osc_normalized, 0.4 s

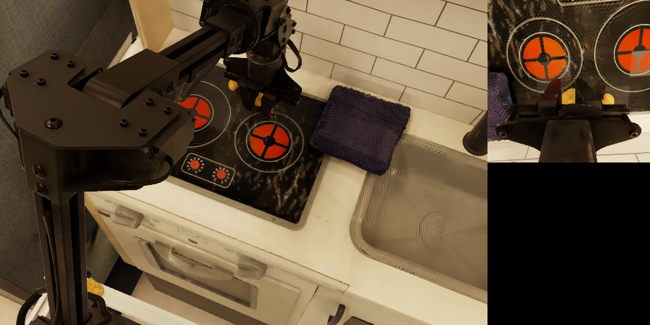R 353 -29 38, -1 0 -100, 7 100 0, 17. Camera 19 -153 565, 41 18 -89, 40 -92 0

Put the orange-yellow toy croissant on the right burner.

[-0.196, -0.169, -0.021, 0.003, 0.016, 0.102, 1.00]
